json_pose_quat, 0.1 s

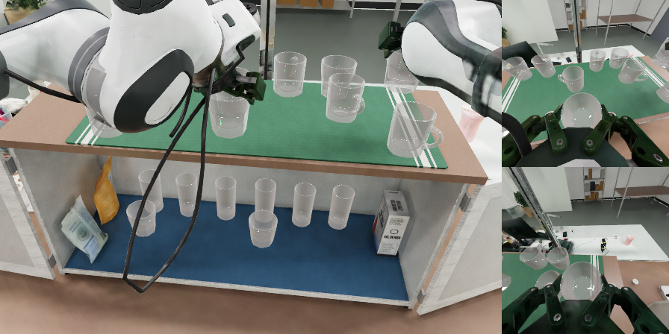R 597 -266 605, 72 3 -70, 3 -100 -1, 79. L 477 69 560, 69 -17 -70, -22 -97 2, 80. Camera -177 1 903, 79 3 -61, 6 -100 2
{"right": {"position": [0.597, -0.266, 0.605], "rotation": [0.011, -0.921, -0.013, -0.390], "gripper": 0.079}, "left": {"position": [0.477, 0.069, 0.560], "rotation": [0.054, 0.917, -0.099, 0.382], "gripper": 0.080}}

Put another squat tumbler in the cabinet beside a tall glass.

{"right": {"position": [0.570, -0.257, 0.641], "rotation": [0.006, -0.921, -0.017, -0.389], "gripper": 0.039}, "left": {"position": [0.448, 0.064, 0.580], "rotation": [0.037, 0.915, -0.088, 0.391], "gripper": 0.040}}
